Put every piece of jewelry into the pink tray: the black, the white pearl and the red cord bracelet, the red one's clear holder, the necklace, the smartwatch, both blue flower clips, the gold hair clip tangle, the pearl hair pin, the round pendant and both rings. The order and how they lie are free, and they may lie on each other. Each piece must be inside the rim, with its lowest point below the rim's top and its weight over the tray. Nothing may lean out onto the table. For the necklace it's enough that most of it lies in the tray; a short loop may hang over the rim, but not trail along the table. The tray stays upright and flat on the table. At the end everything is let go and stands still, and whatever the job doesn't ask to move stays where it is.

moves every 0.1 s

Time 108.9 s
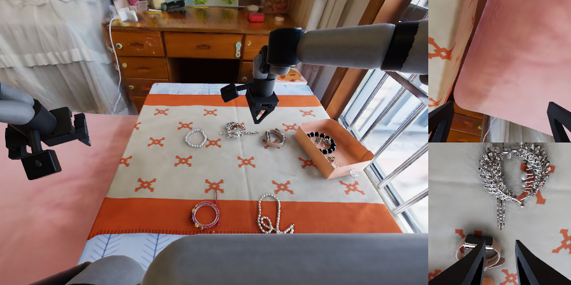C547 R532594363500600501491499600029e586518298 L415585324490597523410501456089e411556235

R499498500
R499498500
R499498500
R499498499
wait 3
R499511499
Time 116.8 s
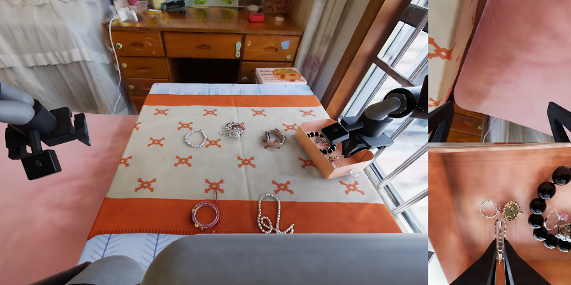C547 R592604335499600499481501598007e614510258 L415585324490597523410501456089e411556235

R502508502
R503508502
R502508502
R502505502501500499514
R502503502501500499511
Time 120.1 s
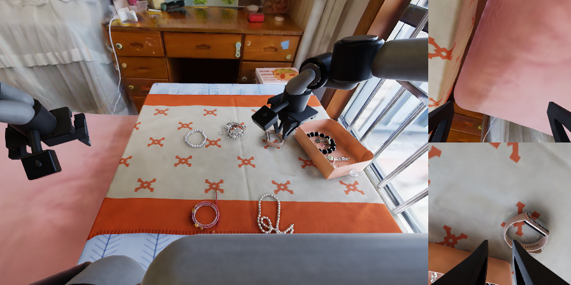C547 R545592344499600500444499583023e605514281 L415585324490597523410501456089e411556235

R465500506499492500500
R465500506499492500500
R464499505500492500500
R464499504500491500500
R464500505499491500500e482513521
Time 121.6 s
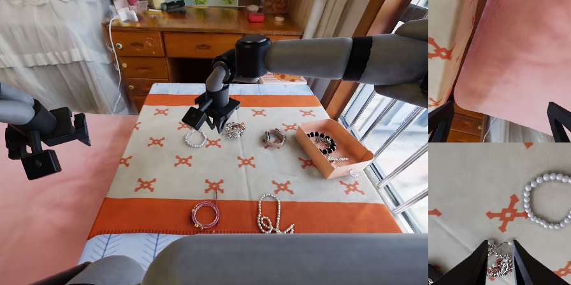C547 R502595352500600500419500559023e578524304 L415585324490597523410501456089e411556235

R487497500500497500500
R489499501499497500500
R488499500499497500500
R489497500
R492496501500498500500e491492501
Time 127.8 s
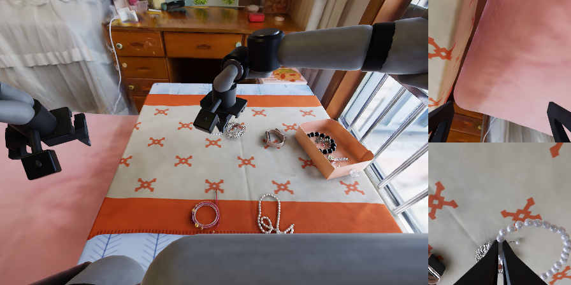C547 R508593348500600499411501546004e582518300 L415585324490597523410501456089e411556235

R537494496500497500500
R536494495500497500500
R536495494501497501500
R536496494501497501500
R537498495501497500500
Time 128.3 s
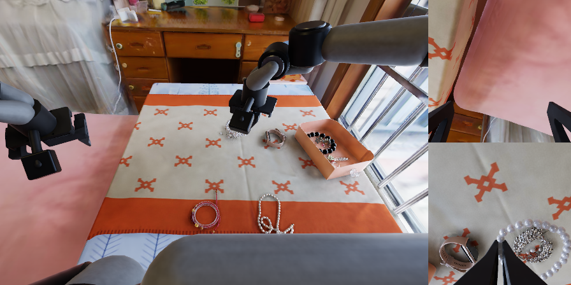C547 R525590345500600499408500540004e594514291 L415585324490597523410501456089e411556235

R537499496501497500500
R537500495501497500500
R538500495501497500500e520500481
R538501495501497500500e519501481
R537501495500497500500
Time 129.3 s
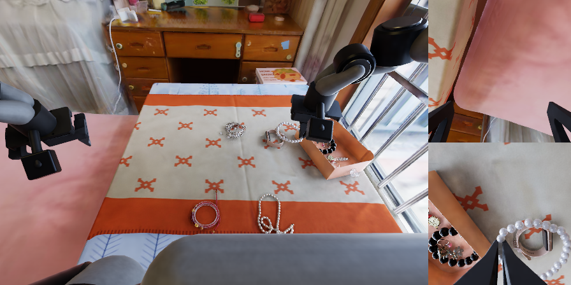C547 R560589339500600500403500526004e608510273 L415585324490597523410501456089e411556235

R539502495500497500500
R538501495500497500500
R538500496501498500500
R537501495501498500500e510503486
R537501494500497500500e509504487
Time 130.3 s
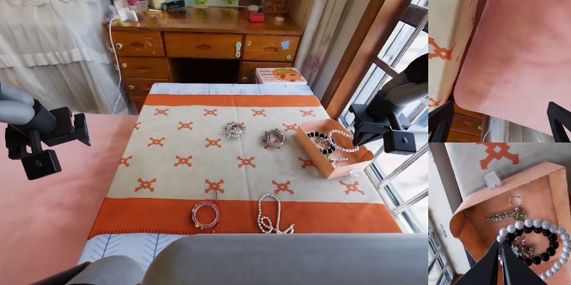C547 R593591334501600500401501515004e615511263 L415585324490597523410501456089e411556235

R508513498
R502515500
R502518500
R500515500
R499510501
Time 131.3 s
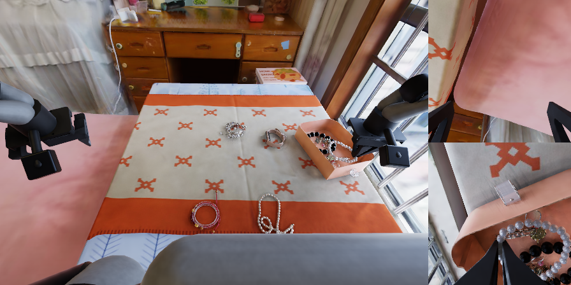C547 R596600333501600500401501517004e616514264 L415585324490597523410501456089e411556235

R498506502
R498506502
R498504502500499501514
R497502502500499501511
R497500502501499501507
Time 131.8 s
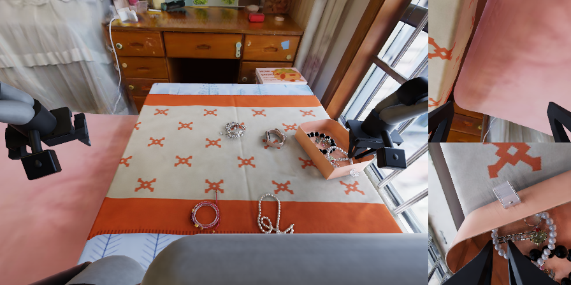C547 R595602333501600500401501516014e616515264 L415585324490597523410501456089e411556235

hold
hold
R498501501
hold
hold
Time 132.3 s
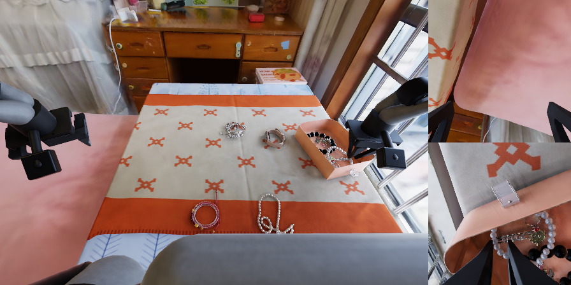C547 R595602333500600500401500516014e616515264 L415585324490597523410501456089e411556235

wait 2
R500490500
R500481500
R495472498
R494467498
R484475493500499499500
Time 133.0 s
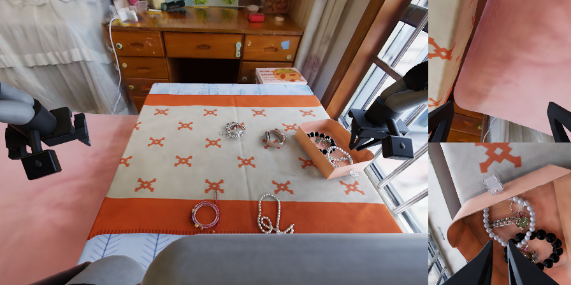C547 R591592333499600501401499515014e615512263 L415585324490597523410501456089e411556235

R475487488499498499500
R468496486499497499500
R470499486
R470500486500498499500
R470498488
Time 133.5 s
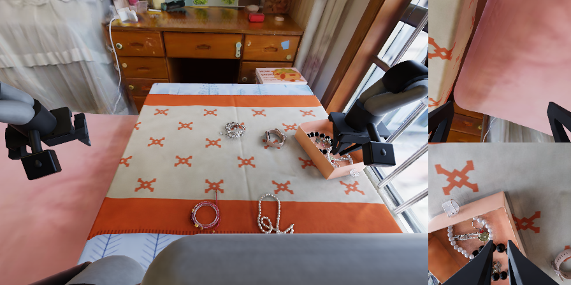C547 R576591327500600500401499511014e614509261 L415585324490597523410501456089e411556235

R470499488500498499500
R469500487499498499500
R468500487499498500505
R466500486499497500505
R468500487499497499506e501506507
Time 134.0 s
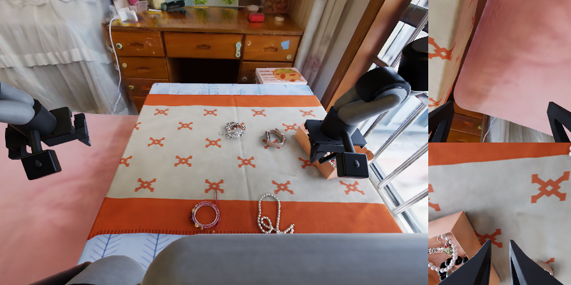C547 R561591321500600501400500508018e613509262 L415585324490597523410501456089e411556235

R467500487499497499500e501507509
R466502486499497500500
R468503485
R467502485499497500500
R467501486499497500500
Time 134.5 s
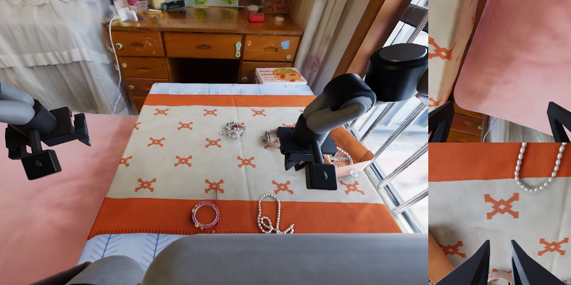C547 R544592315499600501400499504020e612512267 L415585324490597523410501456089e411556235

R467502485499497499500
R467501485499497499500
R467501484499497499500
R467501485499497499500
R467501485499496499500e483498523
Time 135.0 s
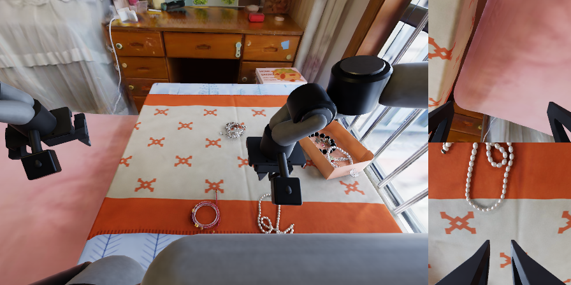C547 R528593309500600501400500501020e608515277 L415585324490597523410501456089e411556235

R467501484499496499500e480496523
R467500487499497499500
R467500489499498500500
R468501486499497499500
R469502485499497499500
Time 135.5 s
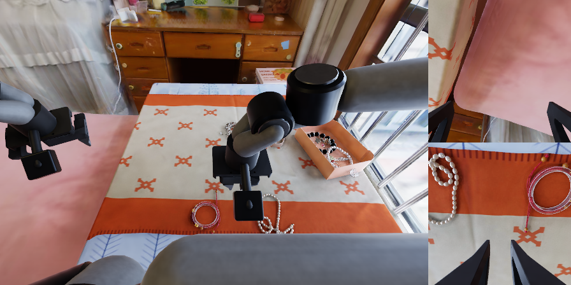C547 R511593303499600501400499496020e598516288 L415585324490597523410501456089e411556235

R468502484499497499500e471499523
R469503485499497498500e469497522
R482501492500498498500
R482500492499498499500
R483500493
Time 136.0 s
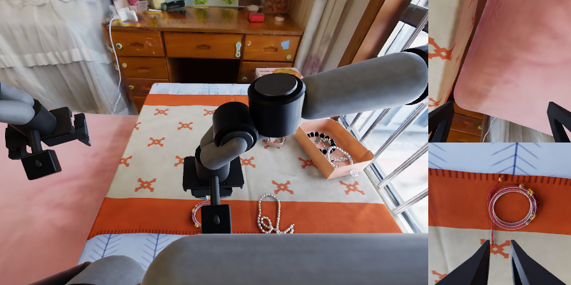C547 R499594298499600500400499493020e588517296 L415585324490597523410501456089e411556235

R480501491499498499500
R489500494e485494505
R492500497e487492503
R492500498
R491501495500499500500
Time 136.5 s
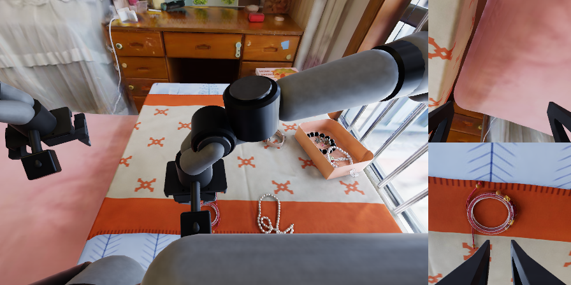C547 R493594295500600500400500491020e581517300 L415585324490597523410501456089e411556235

R493501495
R495501497
R495501498
R496501498
R496501498499499499500
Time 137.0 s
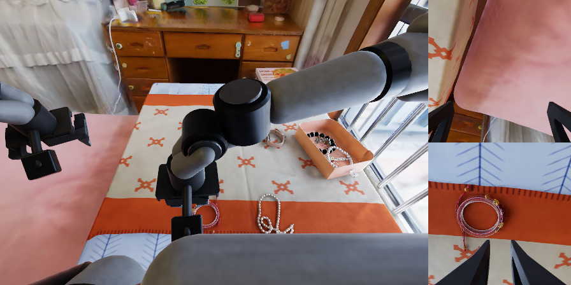C547 R489594294499600500400499491020e578517301 L415585324490597523410501456089e411556235

R496501498e491495501
R498501499e492493500
hold
R502501498
R502501499
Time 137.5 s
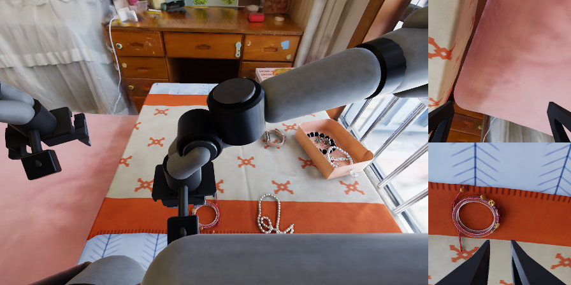C547 R488594294499600500400499490020e576516301 L415585324490597523410501456089e411556235

R502501499
hold
hold
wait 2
R500511499500497499506
R500523499500494500506
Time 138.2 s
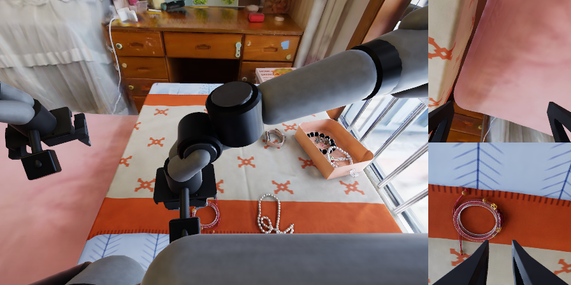C547 R489597294501600499401501488023e575516301 L415585324490597523410501456089e411556235

R500528499501493500500
R500526499500494500500
R499520499500496500500
R498516500
R498509501
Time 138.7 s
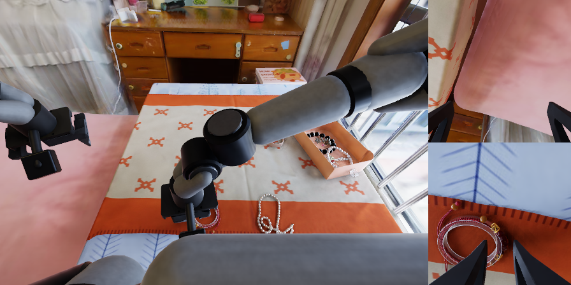C547 R489608293501600499402501481025e572521303 L415585324490597523410501456089e411556235

R499505501
R499502501
hold
R499500501501500501495
R499500502501501501495
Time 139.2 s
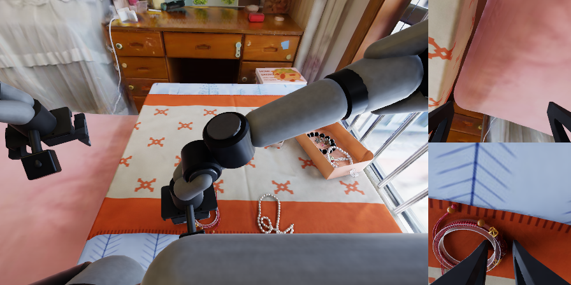C547 R489609293501600500402501481022e572522304 L415585324490597523410501456089e411556235

R500499501501501501490
R500500500500500500490
R500499500500500500491
R500499500500500500494
R500499500500500500495
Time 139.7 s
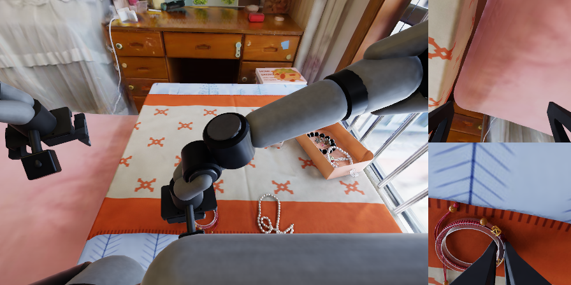C547 R489609293501600500402501481007e572522304 L415585324490597523410501456089e411556235

R500499500500500500495
R500499500500500500495
R500499500500500500495
R500495500500500500505
R500491500
R500481500
R501474501
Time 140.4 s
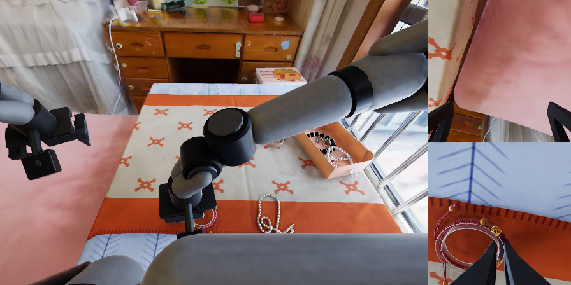C547 R488605293499600499402499481007e573521303 L415585324490597523410501456089e411556235

R501470502e509490496
R502471502e509491496
R502482501
R503494500
R503499500
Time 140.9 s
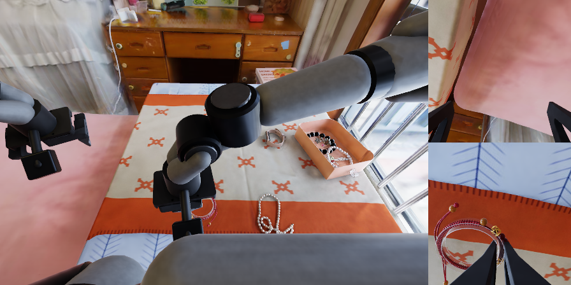C547 R488596293499600500402499481007e576518302 L415585324490597523410501456089e411556235

R503499500
R503499500
R502499500
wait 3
R512497506500506500500
R524495512500511500500
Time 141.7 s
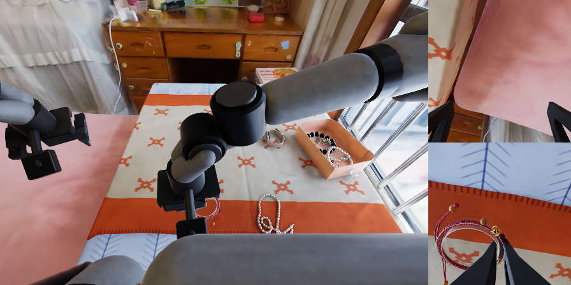C547 R491595294500600499401500484007e578517300 L415585324490597523410501456089e411556235

R531495518500515500500
R532495519501516500500
R531494517501516501500
R531495517500516501500
R531495518500516501500
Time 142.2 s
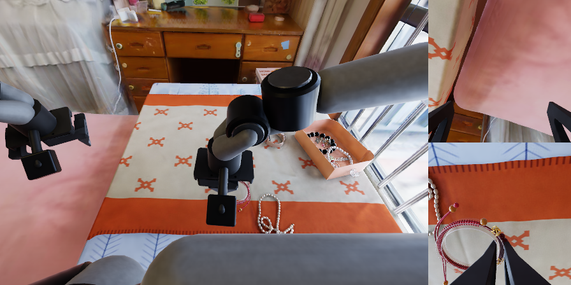C547 R507593303501600500401501510007e592512290 L415585324490597523410501456089e411556235

R531495518500516501500
R531495517500516501500e518484473
R531495517500516501500e515484473
R532495519501516501500
R533495521502516501500
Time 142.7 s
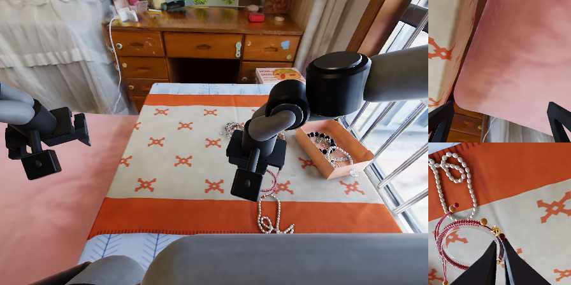C547 R522590310500600499406501535007e601506279 L415585324490597523410501456089e411556235

R534498520501516500500
R533499520501516500500
R533500519500517501500
R533500518500517501500
R534501519501516501500
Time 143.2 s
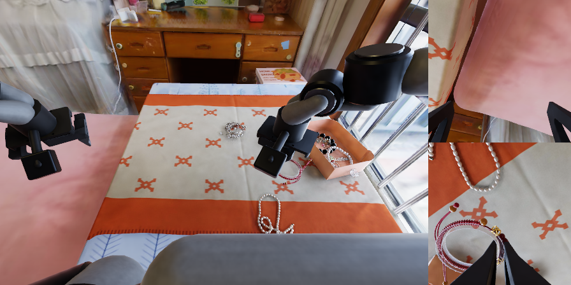C547 R538589318501600499418501558007e607505269 L415585324490597523410501456089e411556235

R533501520501516501500
R533501519501516500500e504496488
R533500519501516500500
R533500518501516500500
R533499520501516501500
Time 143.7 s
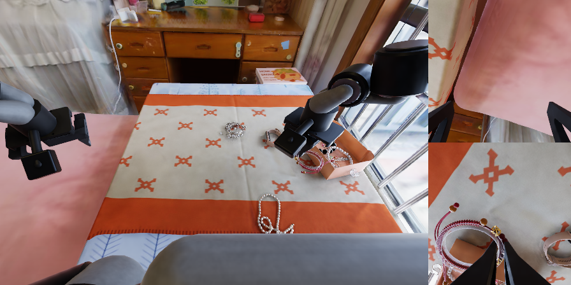C547 R554590326501600498436502577007e609504263 L415585324490597523410501456089e411556235

R533500520501516501500
R533499521502516501500
R533501519501516500500
R533500520501516500500
R533500519501516500500
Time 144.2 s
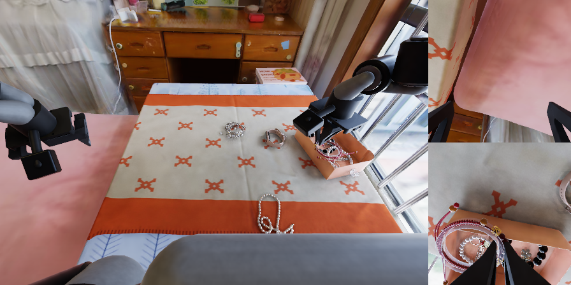C547 R570589335500600499458501591007e610505261 L415585324490597523410501456089e411556235

R533500518501516500500
R532503517501513500500
R528505516501509500500
R518505510500505500500
R508511506
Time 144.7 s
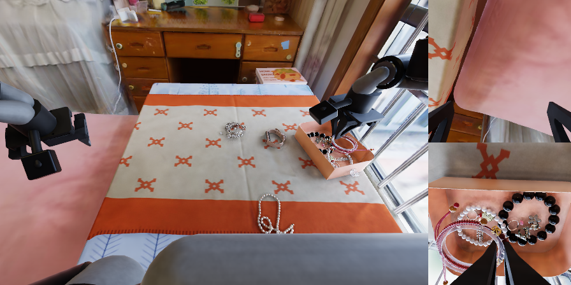C547 R582591341501600499473501596007e611506262 L415585324490597523410501456089e411556235

R503514505
R504517504e504510505
R502514504e504509505
R501509503
R503508502
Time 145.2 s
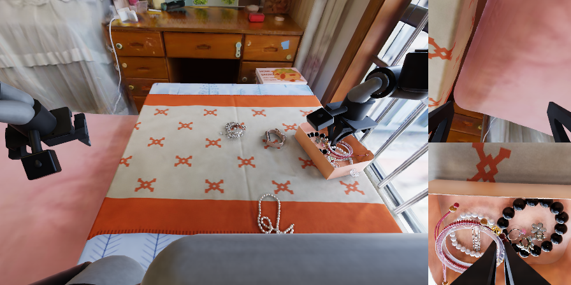C547 R583597342499600498473502596007e612509264 L415585324490597523410501456089e411556235

R503507503
R502507503
R502507503
R502507503
R502508503
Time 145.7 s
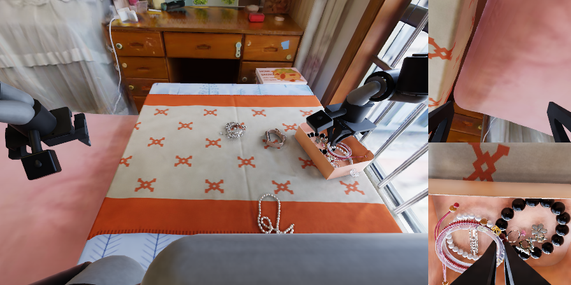C547 R583599342499600499473501596007e612510265 L415585324490597523410501456089e411556235

R502507502
R502506502501501500514
R502504502501501500511
R502503502501501499507
R502502503
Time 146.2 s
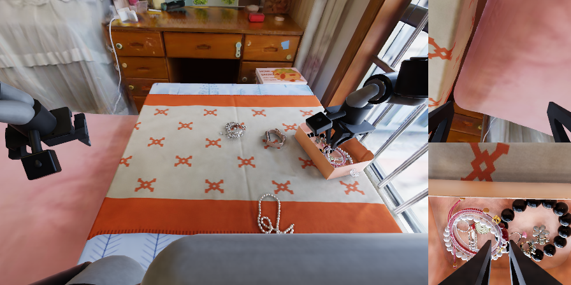C547 R583600342499600499474501597017e612511265 L415585324490597523410501456089e411556235

R501502502
R500501502
hold
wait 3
R500491500
R500482500
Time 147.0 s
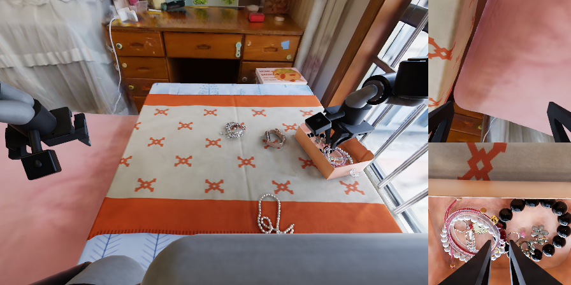C547 R584600343500600500474500597017e612510266 L415585324490597523410501456089e411556235

R494474502
R487469504500501501500
R476477508500502501500
R469487510500502501500
R461495510499501501517
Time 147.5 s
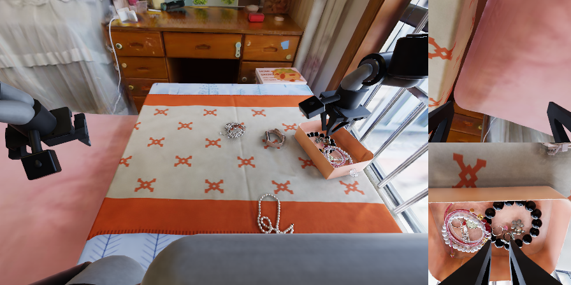C547 R576591347501600501479499598020e610508268 L415585324490597523410501456089e411556235

R460498508499501501517
R462498509499502501530
R463498509499502501522
R463499510499502501532
R465500510499502501522e489512524
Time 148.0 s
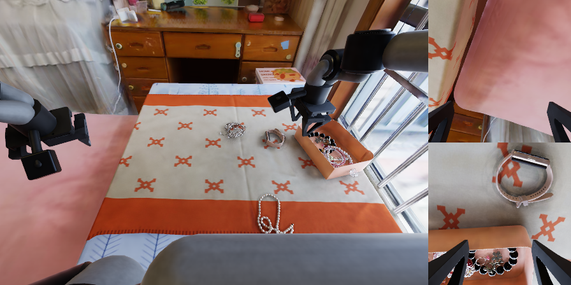C547 R560592352500600501483499599066e604511279 L415585324490597523410501456089e411556235

R464500510499502501525e488513524
R464501509499502501515
R464502508498502501508
R466500510499502501500
R465499510499502501500
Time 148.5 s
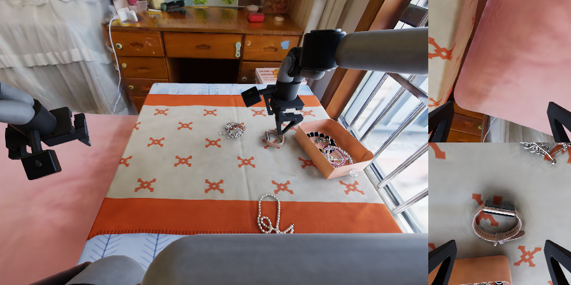C547 R544593357500600501488499599085e596517291 L415585324490597523410501456089e411556235

R464500509499502501500
R464499509499502501500
R464499509499502501500
R477498505
R479498504499501500500
